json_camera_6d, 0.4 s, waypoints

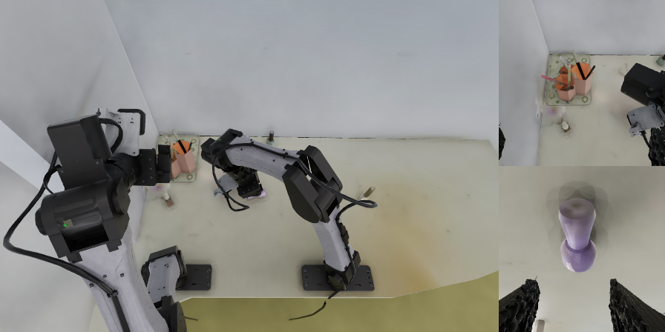R 19 68 880, 36 40 84, -25 -82 51, 49. L -212 -26 551, -2 -33 94, 100 3 3, 94. Camera 856, 3 -52 -85
{"right": {"position": [0.019, 0.068, 0.880], "rotation": [-0.896, 0.397, 0.197, -0.253, -0.824, 0.507], "gripper": 0.049}, "left": {"position": [-0.212, -0.026, 0.551], "rotation": [0.034, -0.943, -0.332, 0.999, 0.026, 0.028], "gripper": 0.094}}

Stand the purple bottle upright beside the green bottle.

{"right": {"position": [0.031, 0.085, 0.918], "rotation": [-0.897, 0.398, 0.194, -0.255, -0.822, 0.509], "gripper": 0.049}, "left": {"position": [-0.212, -0.026, 0.550], "rotation": [0.034, -0.943, -0.331, 0.999, 0.026, 0.028], "gripper": 0.094}}
